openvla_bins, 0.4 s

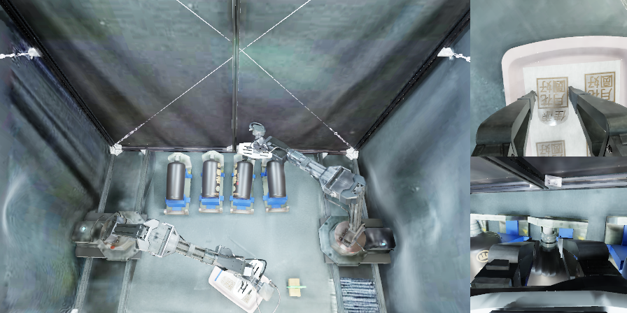R 49 8 1262, -36 24 90, 93 15 33, 23. L 72 514 1136, 27 61 75, -58 72 -38, 35. Camera 1260, 1 -45 -89

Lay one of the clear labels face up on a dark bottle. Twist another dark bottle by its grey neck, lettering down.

126 127 127 127 182 112 49 129 124 121 128 131 128 130
